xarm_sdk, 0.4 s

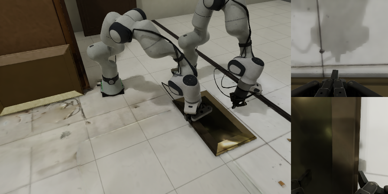R 460 169 51, -6 32 -95, 13 -94 -32, 88. L 428 454 49, -1 -3 -100, 99 15 -1, 0. Camera 1116 -327 899, -73 18 -66, 24 97 0
right.set_servo_cartesian([460.2, 169.0, 50.5, -161.2, 0.8, 8.5])
right.set_gripper_position(848)
left.set_servo_cartesian([428.2, 454.4, 48.9, -179.3, 1.8, 98.5])
left.set_gripper_position(0)

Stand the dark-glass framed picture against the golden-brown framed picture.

right.set_servo_cartesian([465.1, 167.3, 44.1, -161.5, -0.1, 8.5])
right.set_gripper_position(850)
left.set_servo_cartesian([428.3, 454.5, 48.8, -179.3, 1.8, 98.5])
left.set_gripper_position(2)
